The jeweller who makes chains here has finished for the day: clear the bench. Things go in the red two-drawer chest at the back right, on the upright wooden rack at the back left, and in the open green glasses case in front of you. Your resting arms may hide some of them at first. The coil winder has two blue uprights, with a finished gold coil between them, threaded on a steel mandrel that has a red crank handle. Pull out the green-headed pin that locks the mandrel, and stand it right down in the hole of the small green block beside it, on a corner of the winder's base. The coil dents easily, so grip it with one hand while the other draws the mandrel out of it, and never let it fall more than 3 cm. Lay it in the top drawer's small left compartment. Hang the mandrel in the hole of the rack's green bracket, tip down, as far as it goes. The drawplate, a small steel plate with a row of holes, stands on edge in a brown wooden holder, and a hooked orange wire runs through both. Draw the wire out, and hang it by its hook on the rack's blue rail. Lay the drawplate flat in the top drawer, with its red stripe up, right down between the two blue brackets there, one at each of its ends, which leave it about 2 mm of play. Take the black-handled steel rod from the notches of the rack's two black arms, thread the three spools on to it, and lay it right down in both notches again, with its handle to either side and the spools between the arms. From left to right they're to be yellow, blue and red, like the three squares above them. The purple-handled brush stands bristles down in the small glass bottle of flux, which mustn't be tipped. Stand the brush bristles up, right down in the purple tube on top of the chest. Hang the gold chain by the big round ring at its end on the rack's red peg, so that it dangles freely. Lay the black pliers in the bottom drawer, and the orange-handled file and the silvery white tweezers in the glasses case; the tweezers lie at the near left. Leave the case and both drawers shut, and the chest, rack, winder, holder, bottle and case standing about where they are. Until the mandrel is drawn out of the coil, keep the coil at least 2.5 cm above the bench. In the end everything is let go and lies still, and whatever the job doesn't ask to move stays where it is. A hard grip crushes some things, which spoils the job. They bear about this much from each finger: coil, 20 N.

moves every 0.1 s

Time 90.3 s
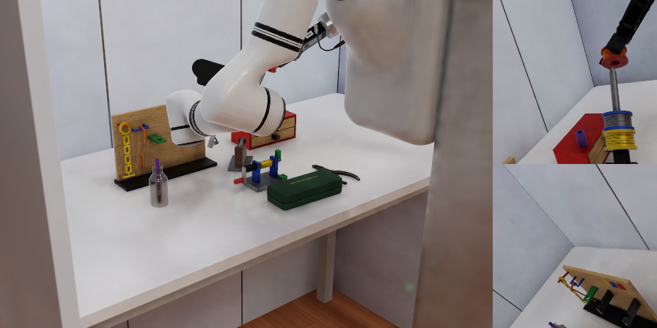C522 R510582595416550477511557582032e626545589 L497607580529528591589527463016e498564462

R494498495499500501490
R495499497
R498500498
hold
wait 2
R499501499499499501490
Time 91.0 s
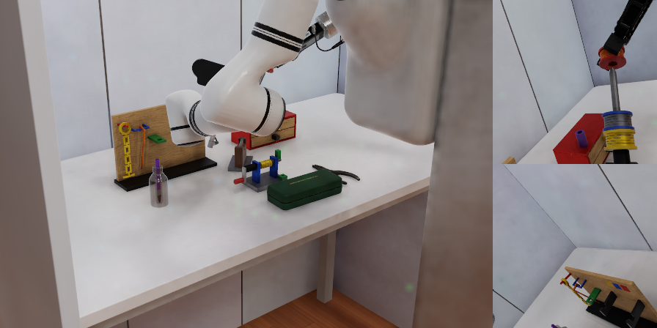C522 R509582594416549476510557581032e626546589 L497607580529528591589527463016e498564462

R498502499
R496505498
R494506495
R493512492
R493513491
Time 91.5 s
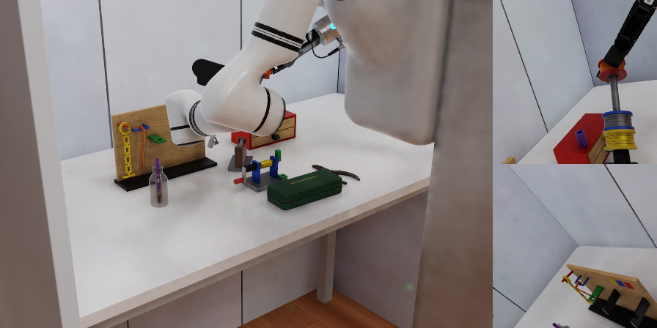C522 R507585592416548475509558581032e624548588 L497607580529528591589527463016e498564462

R493512492
R496507496
R497506497
R497506497
R497507496
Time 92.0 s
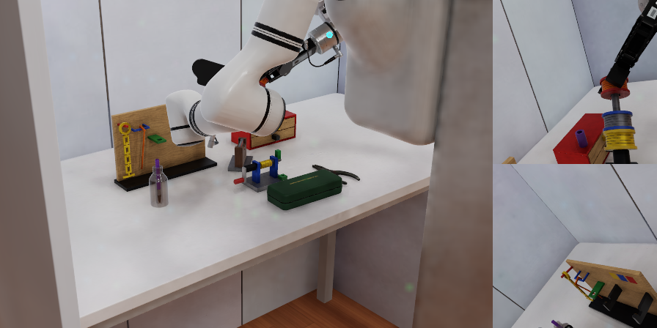C522 R504589589416548475509558581032e622550586 L497607580529528591589527463016e498564462

R497505497
R497505497
R497505497
R497506497
R498503498
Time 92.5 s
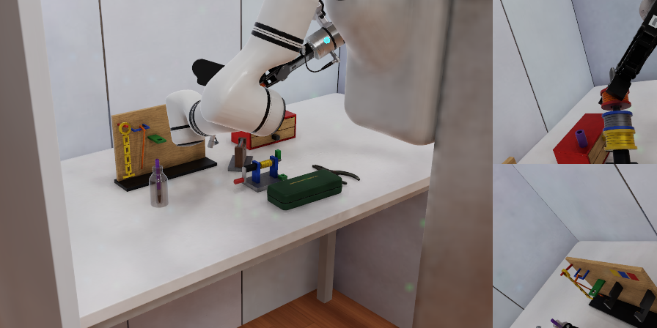C522 R503592588416548475509558581032e621552585 L497607580529528591589527463016e498564462

hold
hold
hold
R500500500499500500514
R500500500499500500512
R500500500500500500510
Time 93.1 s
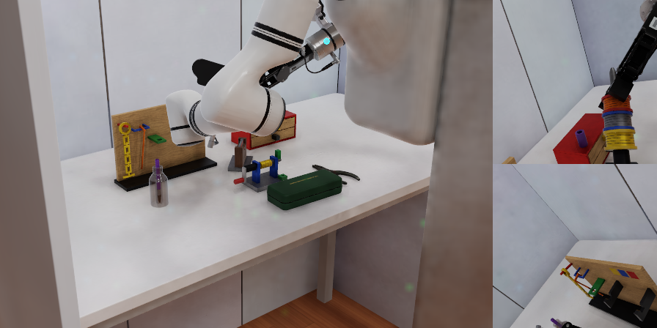C522 R503592588416548475509558581041e621552585 L497607580529528591589527463016e498564462

hold
hold
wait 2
R515498501
R530497500
R539498501
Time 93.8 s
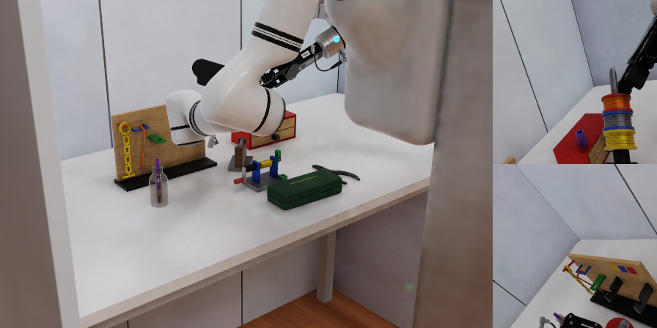C522 R510591587416547475508558581042e626551583 L497607580529528591589527463016e498564462

R527500502
R513512511503506494482
R506523519505510489482
R506525521507510488488 L486501494498500504490e486493494
R504521520507509490500 L472502489496500508490e478488490
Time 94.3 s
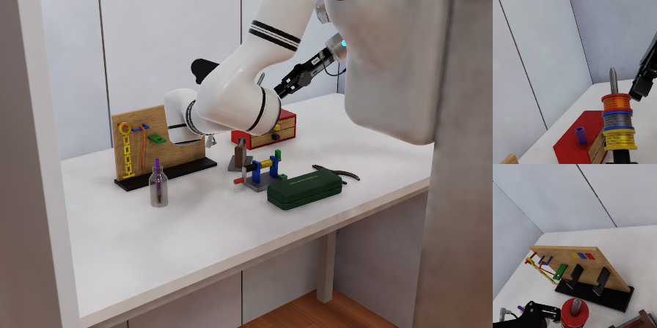C522 R516599594421560489528552581025e631549584 L494607579529531591588529463015e495563460

R503517515507507492500 L464501487495499510490
R503518516507507491500 L466501488495500511490
R503520516506508490500 L465502487494501512490
R502517513506507492500 L469502489494500510490
R503521514506508490500 L471501494494500512490
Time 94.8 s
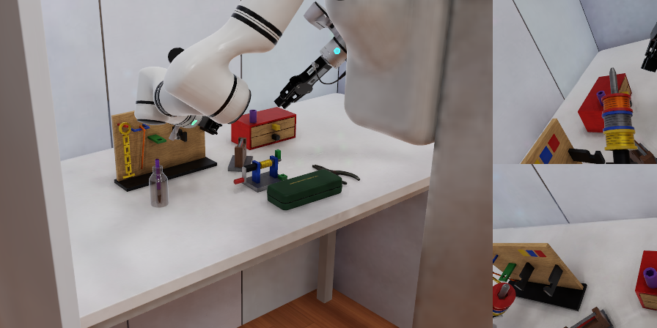C522 R518607602430571505546540580025e628550584 L479608574522542588583539460015e486557457

R504525518507511488500 L472502496492502515490
R504527520508512487500 L469502498491502517490
R503527520508511488500 L468501499491502517490
R503527520508512488500 L471501501490503517490
R503526518508512489500 L473500502491503516490
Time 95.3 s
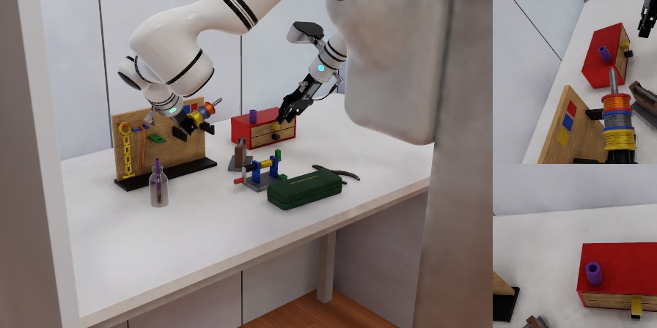C522 R521622615453583531572515568025e613555582 L464610572510562578568552449016e473546459

R500516509505506493500 L482498502495502511490
R499513507504505494500 L489499505495502508490
R501513511504506494500 L494500507494502508490
R501514508504505494500e481494505 L494498509496503508490
R501510507504505495500e484491509 L494498508497503507490
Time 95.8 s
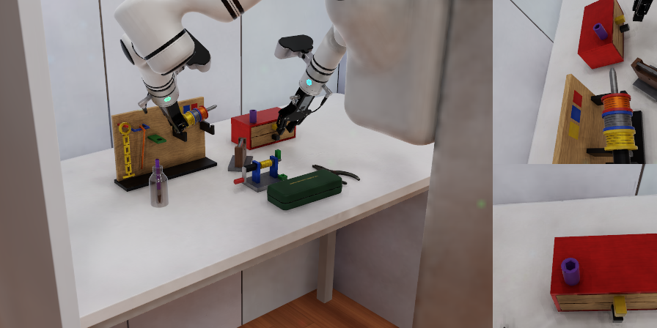C522 R522630619466585541580503560025e603556580 L460611575504570572559556442016e468540464

R500504507503502497500 L496500504497501504490
R500501504 L497499506497501505490
L499500507497501506490
Re498489512 L500498509498502505490
Re498487514 L500499508498502504490
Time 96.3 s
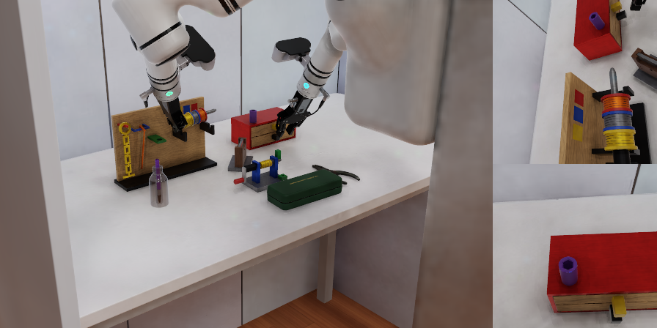C522 R522631620468585542581501559025e601553583 L459611577500574568554557438016e466538469

R500498504 L499500507497501504490
L500500507497502504490
R501501498 L500499507498502504490
L500499505499501503490
Re498491509 L500500502
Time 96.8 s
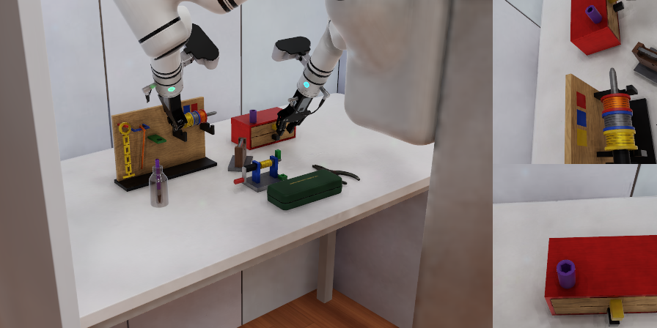C522 R522631620469585543581500559025e601552585 L459611580497576565550557435016e465537473

Re498492508 L500499502
R499499502 L500499502
hold
hold
hold
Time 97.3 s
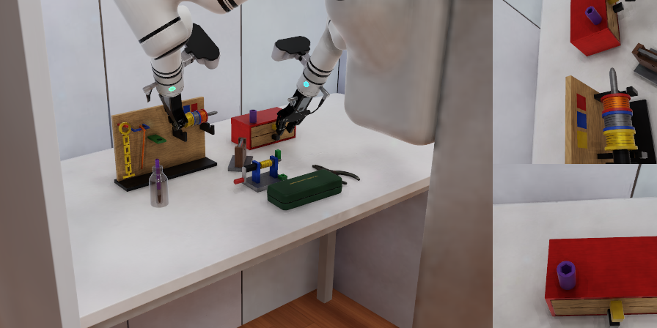C522 R522630620468585543581500559025e600550586 L459611580497576565550557435016e465537474

hold
hold
hold
hold
L500507500
L501514501499500501490
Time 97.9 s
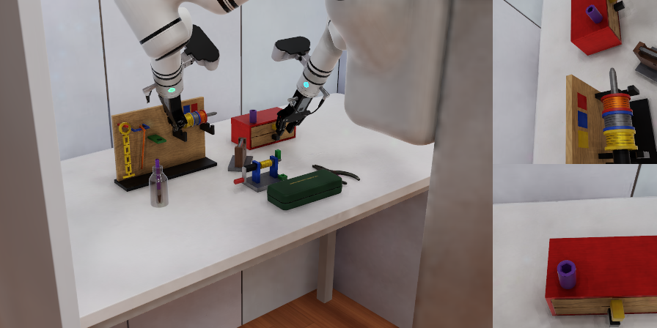C522 R522630620468585543581500559025e600550586 L459613580496576565549558435016e466538474

L502512500
L500505499
L496500497
L494500495
L492500494
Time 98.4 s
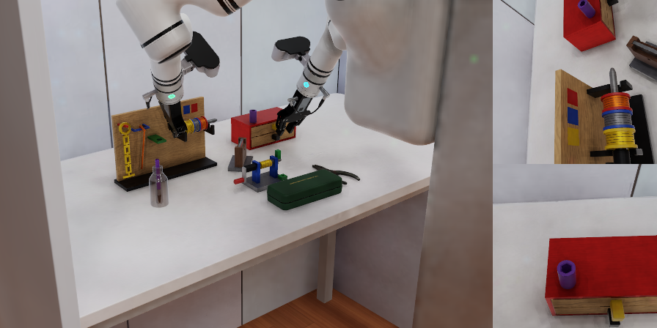C522 R522630620468585543581500559025e600550586 L458615579497577564548557434016e466539474

L494503496
L497505498
L499506499
L501506499
L501506499
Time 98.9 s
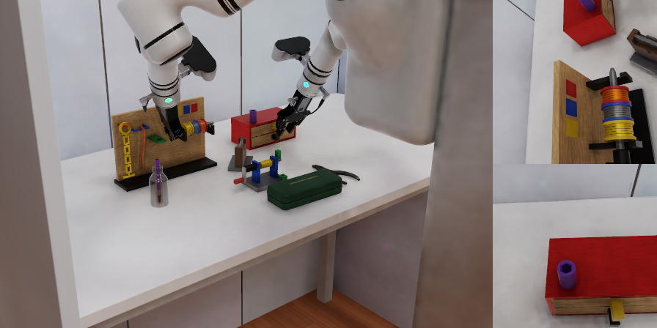C522 R522630620468585543581500559025e600550586 L457617579496576564549558434016e467540474

L501506499
L500505499
L499502499
hold
hold
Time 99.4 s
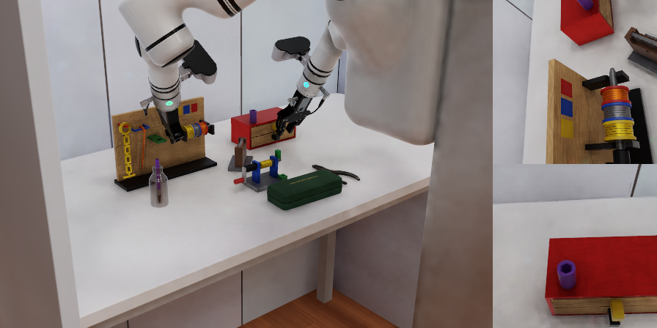C522 R522630620468585543581500559025e600550586 L457618579496577564549558434016e467540474

hold
L500501499500500500514
L500501499500500500512
L500501499500500500510
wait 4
L502488491
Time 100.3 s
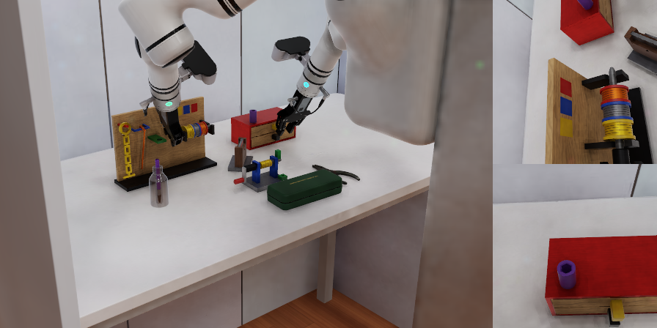C522 R522630620468585543581500559025e600550586 L457618579496576564549558434026e467540474

L503476481499499499500
L498483485
L509496491496494496500
Re498493506 L526501494493489490500
Re498492507 L533500500493488490490
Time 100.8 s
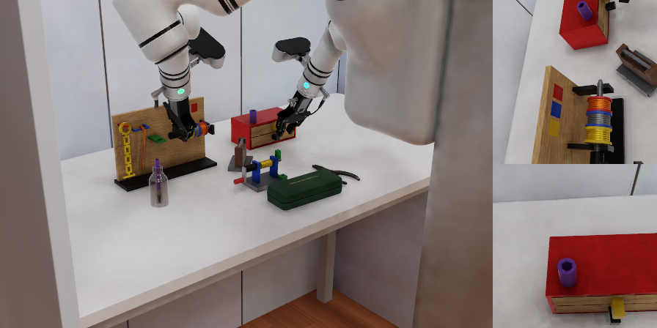C522 R522631620468585543581501559025e600549587 L464613572497581558563547438025e466538471

R500498502 L530502504493488490490
L530503506493488490493
L528503508493487490500
L528503510492487491500
L527503510492486491500
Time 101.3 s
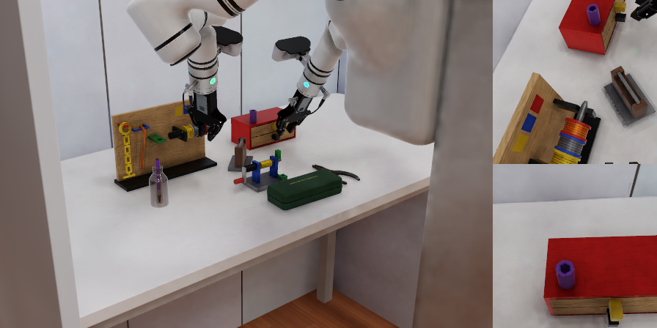C522 R522630621469585543581500559025e600548588 L478616574499589545584525452017e470542484

R496507505 L527502511492486491500
R491513510e487495501 L526503511492486492500
R491516510e485496499 L524503513492486492500
R490513507 L523503515492486493500
R495511503 L522503517492485493500
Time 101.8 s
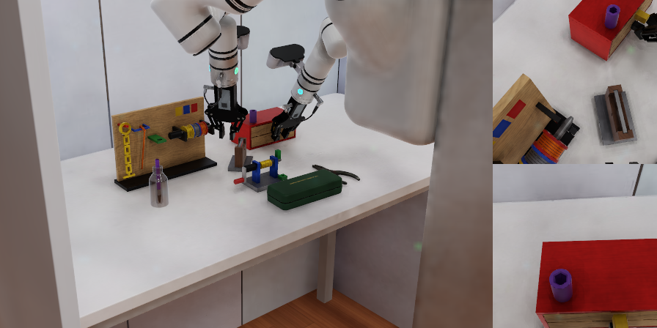C522 R519636625469585543581500559025e595547588 L488618578501595532596508473017e476542499

R497508501 L523503519492485493500
R497505500500500500486 L515501512495492496500
R498503500500500500486 L508498506
R498501499500500500480
R500500500500500500487
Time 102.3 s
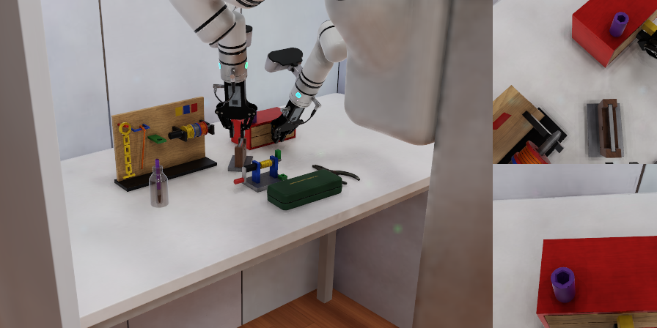C522 R518638626469585543581500559012e594548587 L493619582503597525599500486017e481540509

R500501500500500500489
R500501500500500500489
R500500500500500500489
R507500490
R514500481
R516501479
R513501483
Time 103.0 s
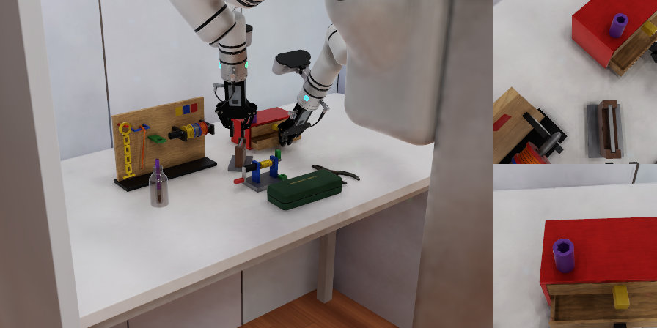C522 R523638619469585543581500559012e599549586 L493619583503597525599500486017e482540509

R511501486e508498504
R507501492e503495506
R506500494
R506500492
R506501492
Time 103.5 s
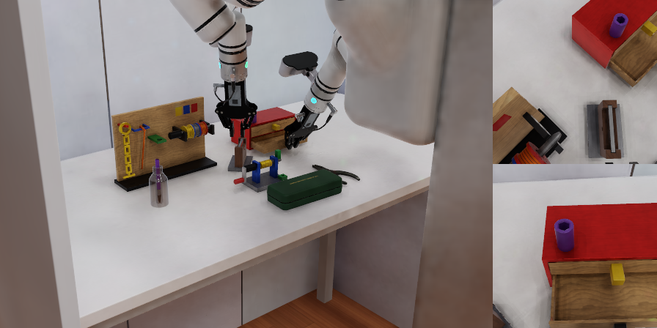C522 R526638615469585543581500559012e601549587 L493619583503597525599500486017e482540509

R505501494
R504500495e500494505
R504500495e498493507
R504500495
R504501495
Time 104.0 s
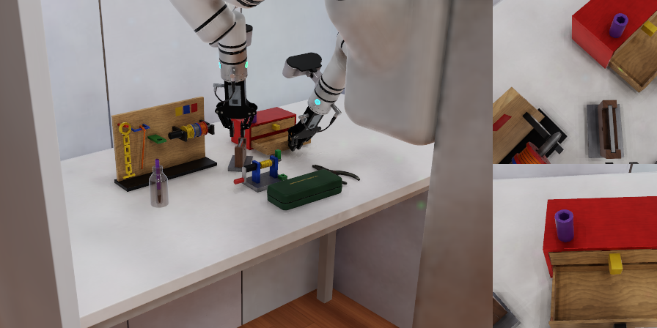C522 R528638612469585543581500559012e602548589 L493619583503597525599500486017e482540509

R503501496
R502500498
Re498495504
Re497495504
hold
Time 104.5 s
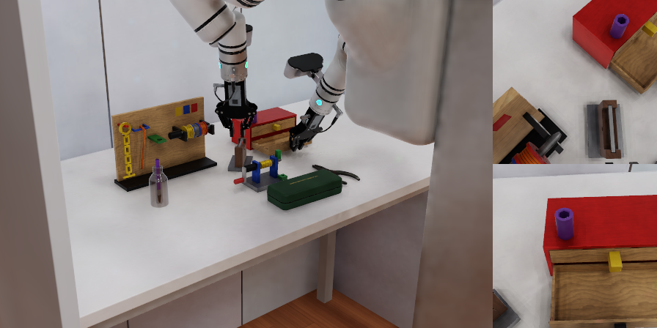C522 R529638612468584543581500559012e602547589 L493619583503597525599500486017e482540509

hold
hold
R500501500500500500514
R500501499500500500513
R500500500500500500511
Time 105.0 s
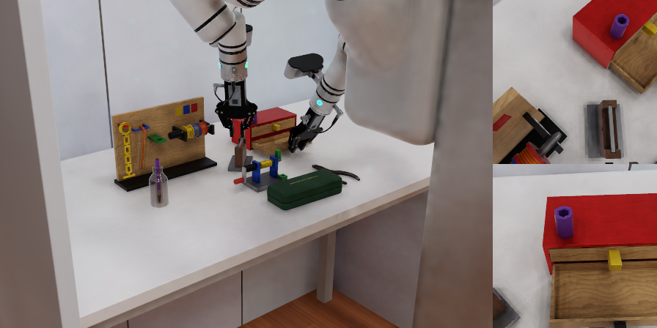C522 R529638611469585543581500559023e602547590 L493619583503597525599500486017e482540509

hold
hold
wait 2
R507487490498500499500
R514474480497500497500
R517480474492499493500
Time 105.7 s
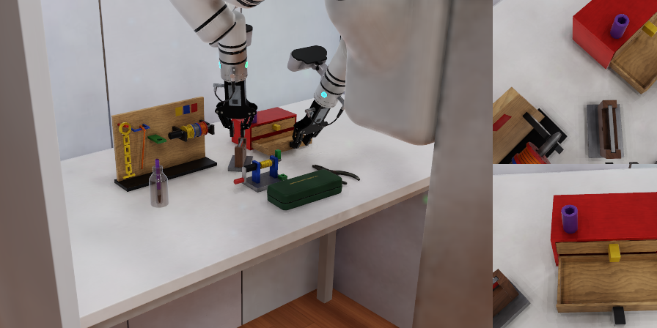C522 R532633605471588539580500560024e603544592 L493619583503597525599500486017e482540509

R518492474488498490500
R518496472486499489500
R518496470486499489500
R516496472487498490500
R513497477490499491500
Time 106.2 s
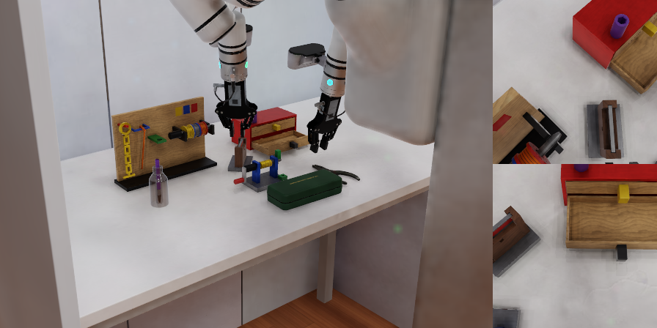C522 R541631590487598516578500562024e600539595 L493619583503597525599500486017e482540509

R510498483492500493500
R505499489495499496500e498502498
R505499490496499497500
R506499489495500497500
R506499489495500497500
